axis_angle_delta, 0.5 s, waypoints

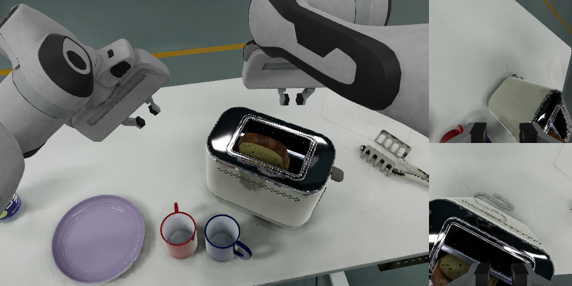R 575 -187 265, -18 5 -98, -8 -100 -4, 18. L 603 96 230, -1 -58 -81, 24 -79 56, 28. Camera 138 26 770, 57 -8 -81, -14 -99 0

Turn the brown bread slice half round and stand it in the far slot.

right position: -5.4 4.3 0.1; rotation: -0.09 0.11 0.99 47.6; gripper: 5.0
left position: -7.9 9.7 2.9; rotation: 0.93 -0.12 -0.34 28.2; gripper: 6.6
